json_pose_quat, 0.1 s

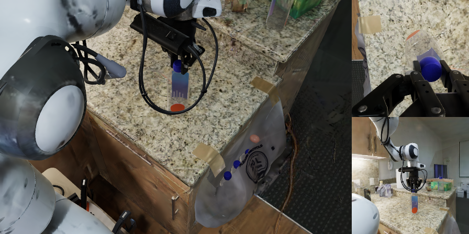R 486 110 223, -4 -3 -100, 2 100 -3, 31. Camera -9 -287 882, 45 37 -81, 64 -77 0
{"arm": {"position": [0.486, 0.110, 0.223], "rotation": [0.021, -0.008, -1.000, 0.013], "gripper": 0.031}}

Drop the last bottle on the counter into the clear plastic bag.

{"arm": {"position": [0.487, 0.026, 0.223], "rotation": [0.003, 0.001, -1.000, 0.001], "gripper": 0.000}}
